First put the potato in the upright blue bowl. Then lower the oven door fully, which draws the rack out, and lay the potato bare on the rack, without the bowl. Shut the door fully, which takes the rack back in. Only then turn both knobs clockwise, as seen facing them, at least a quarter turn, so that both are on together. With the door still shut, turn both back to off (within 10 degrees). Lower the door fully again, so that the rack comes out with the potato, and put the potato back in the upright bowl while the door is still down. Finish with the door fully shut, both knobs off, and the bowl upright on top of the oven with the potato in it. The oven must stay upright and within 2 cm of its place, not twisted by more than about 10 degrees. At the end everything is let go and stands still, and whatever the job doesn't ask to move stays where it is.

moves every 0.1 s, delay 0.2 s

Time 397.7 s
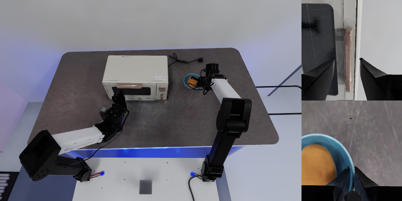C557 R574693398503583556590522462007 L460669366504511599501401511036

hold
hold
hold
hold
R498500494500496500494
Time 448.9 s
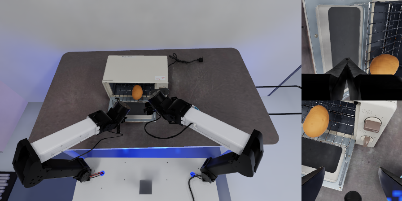C557 R507671350487573567598498520077 L458687348503575566504434575000

hold
hold
L494501498501503504500
L487501497501505507500
L481502496501508511500
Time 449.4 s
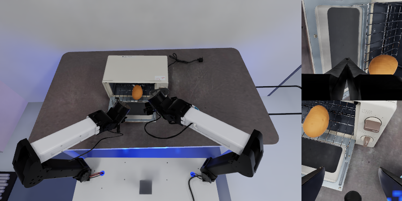C557 R507671350487573567598498520077 L458686347502575566504434575000

L479503496502509513500
L476504494502511516500
L473503495502512517500
R489503506500503500500 L472502495503512518500
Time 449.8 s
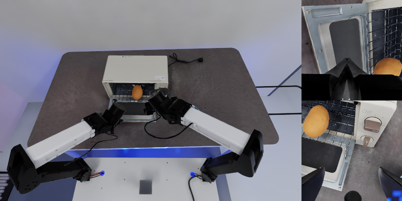C557 R507671350487573567598498520077 L450687345498574568521434572000

R478505512500505500500 L472503495503513518500
R471508516500508499500 L475502495503512516500
R470508518501509499500 L478502496502511515500
R474508516501509499500 L482502497502509513500
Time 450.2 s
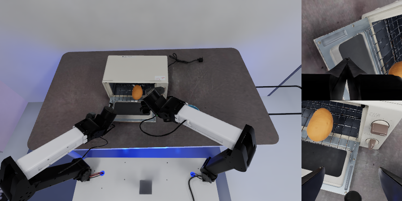C557 R501672353489573567599499517077 L441688343494571570541438566000

R474508516501509499500 L482502497502509512500
R474508516500509499500 L482501497502509512500
R476508514500508499500 L484501498502508511500
R488507509500506498500 L491501499501506507500
